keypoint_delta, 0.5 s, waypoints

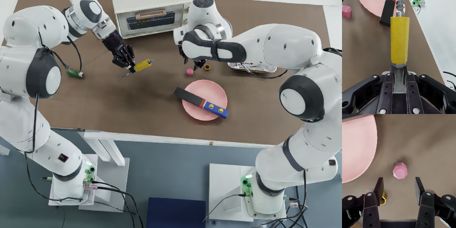R 108 1040 667, -3 100 -8, -77 3 63, 50. L -137 997 617, 55 65 -53, -34 -40 -85, 17. Camera 1111, 2 92 38, 100 -2 0

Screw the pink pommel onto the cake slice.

R496507492513502525502499509 L500500500505507514494493486
